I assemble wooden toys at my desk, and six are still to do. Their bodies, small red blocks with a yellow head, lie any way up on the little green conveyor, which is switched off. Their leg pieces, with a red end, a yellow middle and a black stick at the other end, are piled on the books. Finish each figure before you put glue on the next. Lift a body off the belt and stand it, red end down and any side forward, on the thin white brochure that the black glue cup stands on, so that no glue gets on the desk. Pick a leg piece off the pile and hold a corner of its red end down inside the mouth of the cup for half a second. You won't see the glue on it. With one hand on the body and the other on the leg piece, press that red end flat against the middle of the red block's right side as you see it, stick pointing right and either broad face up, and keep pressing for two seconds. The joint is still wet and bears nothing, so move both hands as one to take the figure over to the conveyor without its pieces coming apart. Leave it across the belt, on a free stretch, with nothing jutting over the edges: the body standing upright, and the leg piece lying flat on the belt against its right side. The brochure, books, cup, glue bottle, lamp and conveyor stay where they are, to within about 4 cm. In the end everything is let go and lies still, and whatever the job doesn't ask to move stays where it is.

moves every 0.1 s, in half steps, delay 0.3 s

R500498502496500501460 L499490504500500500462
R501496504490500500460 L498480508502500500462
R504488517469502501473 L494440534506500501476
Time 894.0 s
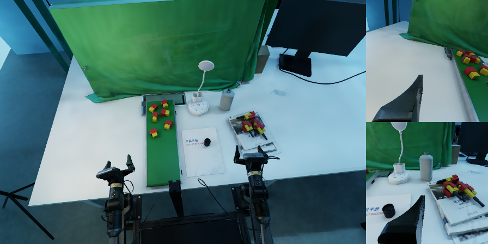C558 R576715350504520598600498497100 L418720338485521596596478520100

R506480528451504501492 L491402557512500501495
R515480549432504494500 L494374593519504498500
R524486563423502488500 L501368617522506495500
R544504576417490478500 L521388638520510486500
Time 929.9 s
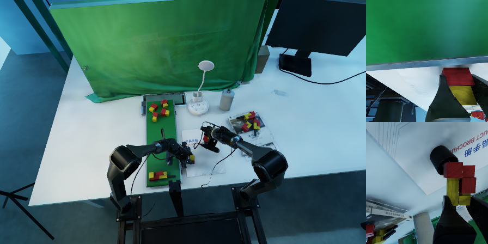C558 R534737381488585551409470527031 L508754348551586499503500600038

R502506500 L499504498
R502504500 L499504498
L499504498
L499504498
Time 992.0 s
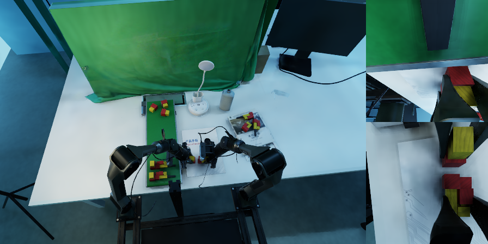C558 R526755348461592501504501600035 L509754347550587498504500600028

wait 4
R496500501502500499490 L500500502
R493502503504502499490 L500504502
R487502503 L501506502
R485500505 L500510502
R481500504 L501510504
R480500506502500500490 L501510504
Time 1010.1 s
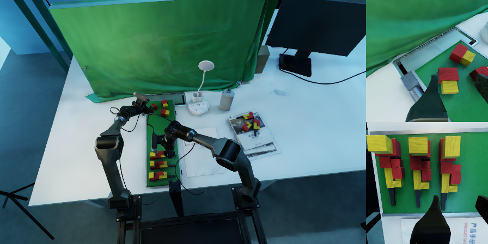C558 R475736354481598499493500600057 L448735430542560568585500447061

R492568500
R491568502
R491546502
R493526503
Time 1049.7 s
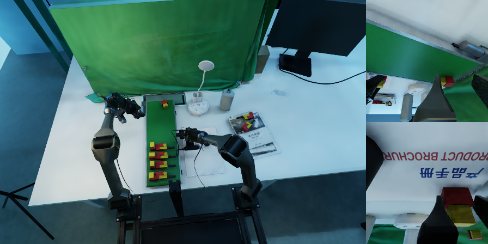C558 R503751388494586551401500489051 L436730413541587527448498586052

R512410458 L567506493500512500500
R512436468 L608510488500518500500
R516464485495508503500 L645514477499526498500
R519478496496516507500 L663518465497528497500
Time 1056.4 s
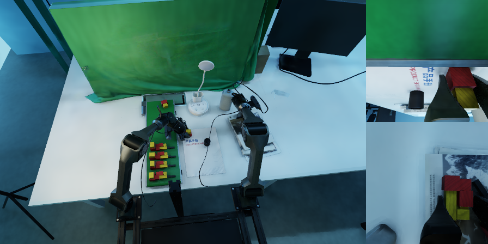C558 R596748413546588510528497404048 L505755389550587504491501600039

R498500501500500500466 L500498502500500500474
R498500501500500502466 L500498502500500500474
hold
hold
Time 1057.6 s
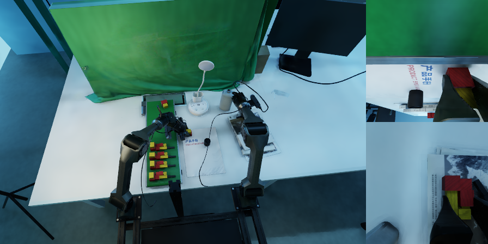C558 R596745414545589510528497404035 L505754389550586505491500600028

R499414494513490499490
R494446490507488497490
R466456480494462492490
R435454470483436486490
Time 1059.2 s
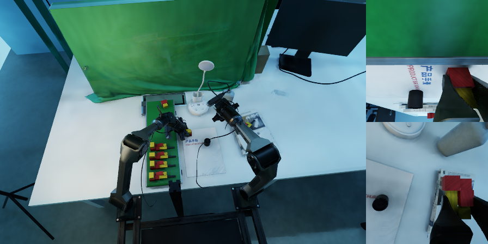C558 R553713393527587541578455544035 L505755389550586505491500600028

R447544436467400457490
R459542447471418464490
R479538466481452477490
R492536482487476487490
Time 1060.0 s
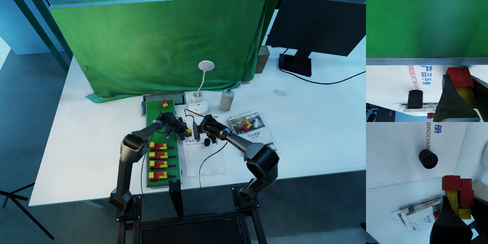C558 R537725376525590535487468594035 L505755389550586505491500600028

R500522500
R500510502
R500506502
R500504502
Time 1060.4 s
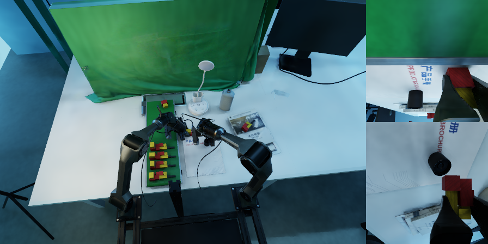C558 R537734375530591529487474596035 L505755389550586505491500600028

R501504502
R501504502
R501504502
hold
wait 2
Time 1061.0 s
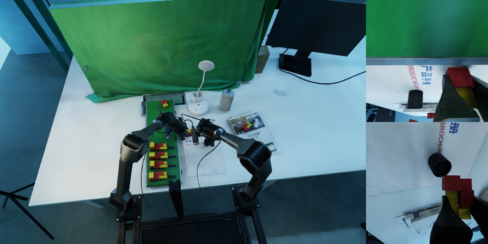C558 R537735376530591529487473596035 L505755389550586505491500600028

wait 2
R496504501503498505490
R493508503505498512490
R493516503504498509490
R495518503504498507490
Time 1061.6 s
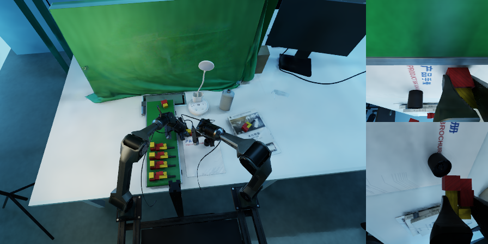C558 R537735376530591529487473596035 L505755389550586505491500600028

R498522501
R500528502
R500522502
R500514502
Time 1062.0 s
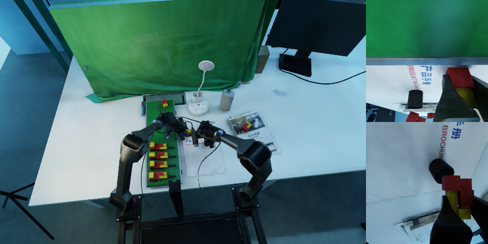C558 R536739376526591531486471595035 L505755389550586505491500600028

R501506502
hold
hold
hold
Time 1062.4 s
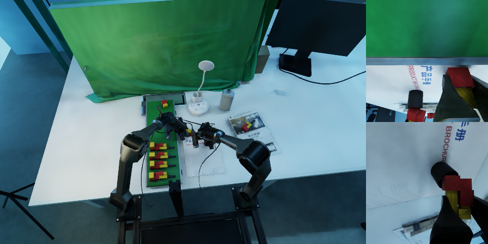C558 R536742376525591532487470595035 L505755389550586505491500600028

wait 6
R500484500
R500468500
R497462503495502505490
R490456506491502510490
R467480517471498534490
R445504526452494556490
R431528549448488582490
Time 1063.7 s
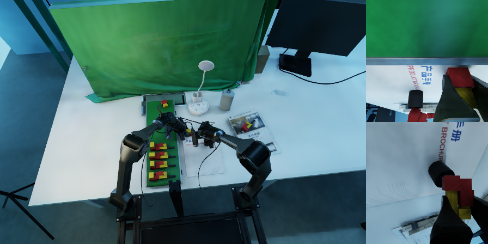C558 R535739377524592531487471595035 L505755389550586505491500600028

R425540566450484597490
R439546568469488587490
R447546566485494571490
R459542542496496542490
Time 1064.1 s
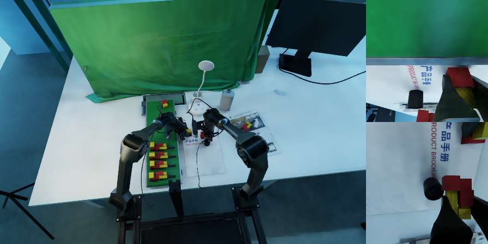C558 R529742382494599508492491599035 L505755389550586505491500600028

R466538523501498523490
R475520510503498513490
R482506506504498509490
R485496501503496507490
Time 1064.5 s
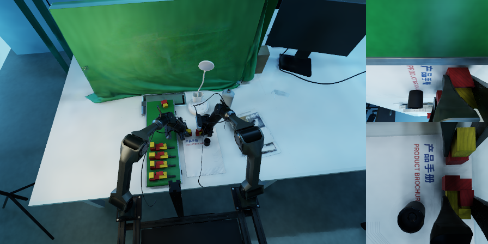C558 R524753391461592496493501600035 L505755389550586505491500600028

R486492499
R488492497
R488492497
R488490497
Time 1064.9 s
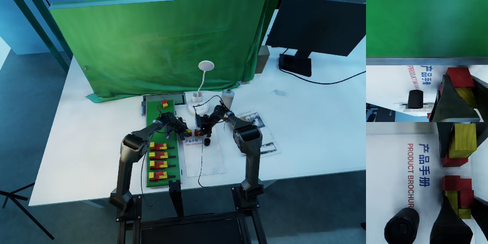C558 R522756392459591498492498600035 L505755389550586505491500600028

R490492498
R494494499
R496494499
R498496500
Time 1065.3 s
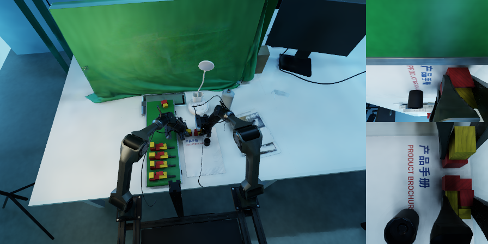C558 R522755392458591498492498600035 L505755389550586505491500600028

R498496500
R498496500
R498496500
hold
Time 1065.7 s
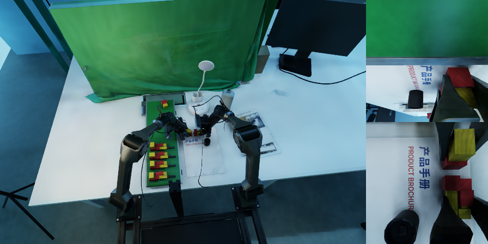C558 R521755392457590498492498600035 L505755389550586505491500600028

hold
R495500503 L500502500
R493500504500500498490 L500506500
R487500503 L500508498
R484504498 L500508498502502500490
R483506494 L503506497
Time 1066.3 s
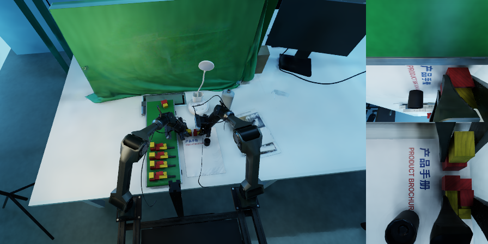C558 R521755393457590498491498600035 L505755389550586505491500600028

R483508494 L505506497
R487508495 L509506496502500499490
R485506494498500500490 L515506497503502497490
R485508494 L515506497
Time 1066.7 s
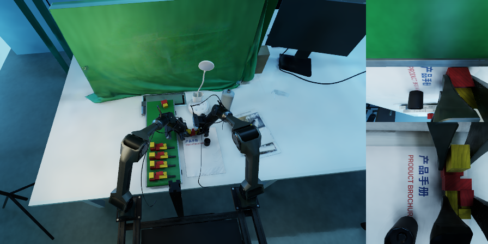C558 R518754393457590499491497600035 L505755389550587505491500600028

R485508494 L515506497
R487508495 L515506495
R487508495 L515506497
R485508494 L515506497
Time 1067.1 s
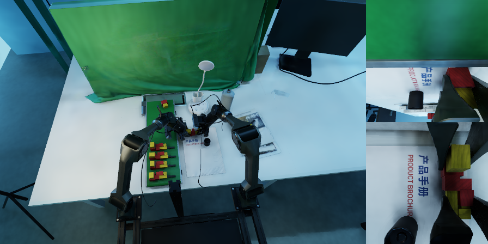C558 R518754393458591499491497600035 L505755389550586505491500600028

R487506495 L515506497
R487506495 L515506497
R487506495 L515506497
R487506495 L513506497
R487506495 L515506497
R487506495 L515506497
R487506495 L515506497
R487506495 L515506497
R487506495 L513506497
R487506495 L515506497
R487506495 L515506497
R487506495 L515506497
R487506495 L515506495
R487506495 L515506497
R487506495 L513506497
R487506495 L515506497
R487506495 L515506497
R487506495 L515506497
R487506495 L513506497
R487506495 L513506497
R487506495 L515506495
R487506495 L515506497
R487506495 L515506497
R487506495 L515506497
R487506495 L515506495
R487506495 L513506497
R487506495 L515506497
R485496494 L514490495
R483488492 L512474495
R470460489 L496450491
R456434485500502502490 L482424488
R433428478 L461420483502504499490
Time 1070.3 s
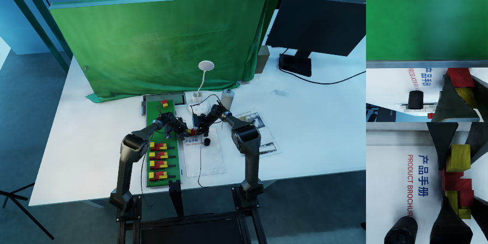C558 R518754393458591499491497600035 L505755389550586505491500600028

R420436473501504504490 L446428477
R432460476 L460452478
R428476475 L454468477499506496490
R419484477499504504490 L446478477499506496490
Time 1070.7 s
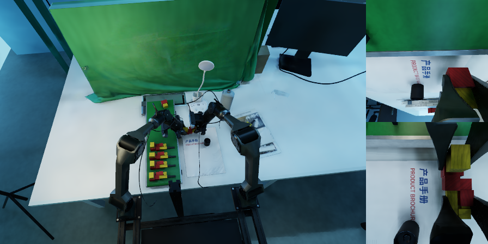C558 R512746392458591499492497600035 L499747389549587505492499600028

R428488481 L458482480499506496490
R423492480501504504490 L451486480501506496490
R416494480 L443488478501506496490
R428492483503504503490 L455488481
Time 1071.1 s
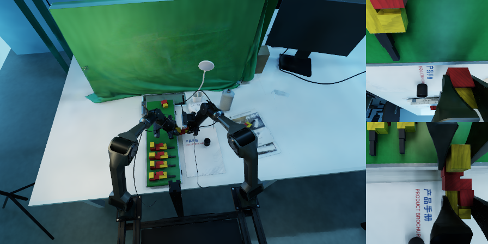C558 R502743389458591499494498600035 L488744386549587503494500600028

R422492482503504505490 L449488480501504496490
R416492482503504505490 L443488478501504496490
R428492485503504505490 L455488481
R422490483503504505490 L449488480499506496490
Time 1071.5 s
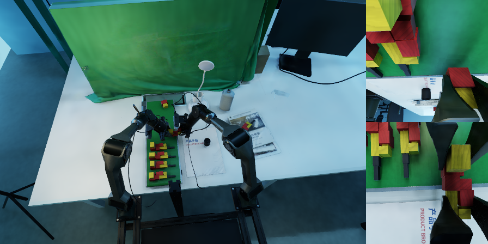C558 R492743386458591500496498600035 L478744383549587502496500600028

R420490483503504505490 L447488479499506496490
R428490485505504505490 L456486479499504496490
R432492484503504505490 L460488478499504496490
R437492487503504505490 L466488480499504496490
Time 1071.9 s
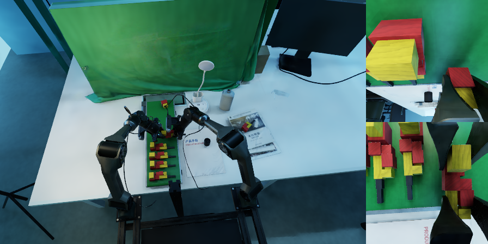C558 R481743383458591501497498600035 L468744381549587502498499600028

R441490490503502505490 L469488482499504496490
R453492491 L481488483497504493490
R461496491 L490490483497504493490
R465500492 L494494482497504495490
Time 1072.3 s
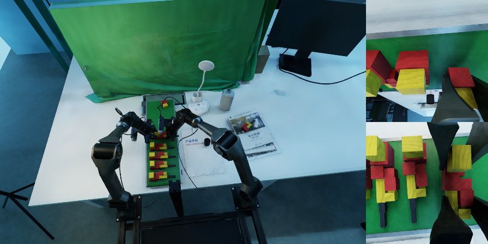C558 R472743381458591502499498600035 L459744380549587501499499600028

R467500492503502503490 L496496483497504495490
R475504494 L504500484497504495490
R481508495 L510502486497502495490
R484510500 L511506488
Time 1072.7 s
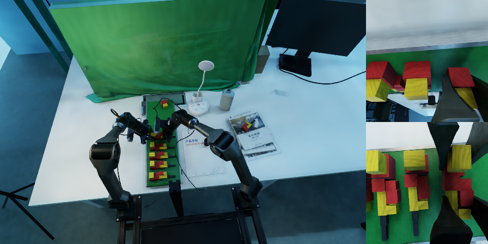C558 R468744380458591502500498600035 L454745379549587501500499600028

R483512502505500505490 L512508491
R485510503505500505490 L514506493
R487508503505502505490 L514504493497502493490
R485504503503502505490 L514500491497502493490
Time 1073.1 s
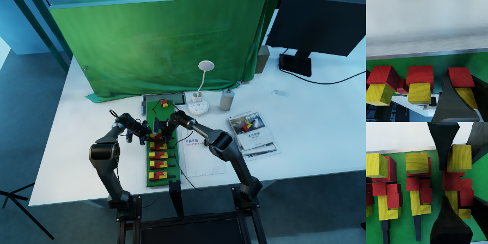C558 R467745379458591502500498600035 L453746378549587500501500600028

R485502503 L514498491
R487502503 L514496491
R487500503 L514496491
R487500503 L514496491
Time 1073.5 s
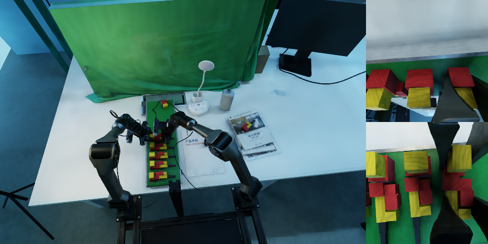C558 R466746379458591502500498600035 L453747378549587500501499600028

R489500502 L514496491
R489500502 L514494491
R489500502 L514494491
R492498500 L510496494499500498490
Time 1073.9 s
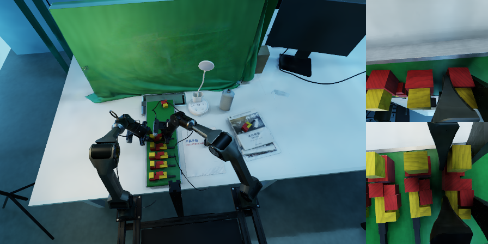C558 R466746379458591502500498600035 L453747378550587500501499600028

R496500499501500502490 L505500497
R497508497 L505500497
R497516497500500500490 L503502497500500500490
R499514498 L505500497
R499510498 L505500497
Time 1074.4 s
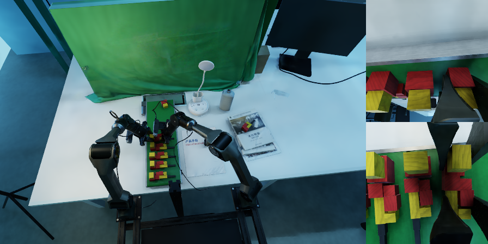C558 R466747379458591502501498600035 L453748378549587501501499600028

R499510498500500500514 L505500497499500498514
R498510500500500500513 L505500497499500498510
R497510497500500500511 L505500497500500500508
R505508503 L499502496
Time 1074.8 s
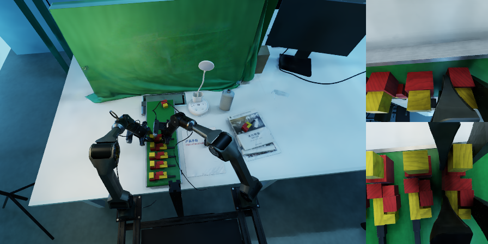C558 R466747379457590503501497600036 L453748378549587500501499600028

R512506509 L493504496
R513504507 L492502498
R509502506 L492500500
R509500506 L494500501
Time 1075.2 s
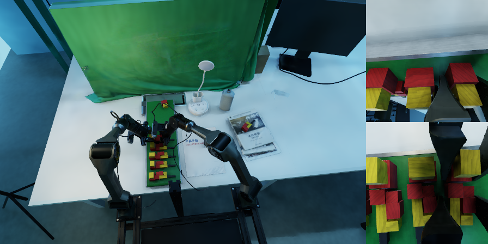C558 R464748378456590502500498600047 L455748378551586500501499600037

R513472505 L485476501
R520448503 L477454501
R522432501 L467422500504498501500
R522424503 L459398501506496499500
